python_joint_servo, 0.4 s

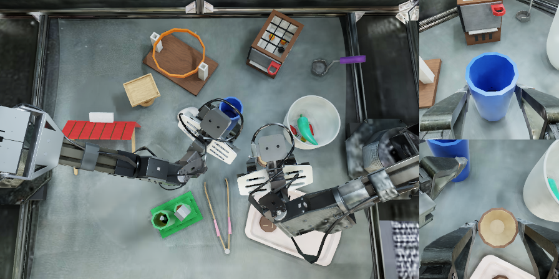R joints 25 9 27 -38 76 121, -4 -155 93, 65 0 -76, 15 -98 13, 45. L joints -7 31 13 90 50 -126, 106 -68 70, 70 -56 -44, -63 -78 -1, 56. Camera -122 -7 845, 21 -2 -98, -1 -100 2
right.servo_j([0.433, 0.161, 0.474, -0.661, 1.321, 2.109])
right.gripper.move(0.045)
left.servo_j([-0.123, 0.549, 0.220, 1.579, 0.880, -2.205])
left.gripper.move(0.056)

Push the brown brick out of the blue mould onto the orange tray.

right.servo_j([0.391, 0.140, 0.586, -0.609, 1.155, 2.303])
right.gripper.move(0.035)
left.servo_j([-0.129, 0.565, 0.210, 1.574, 0.864, -2.202])
left.gripper.move(0.045)
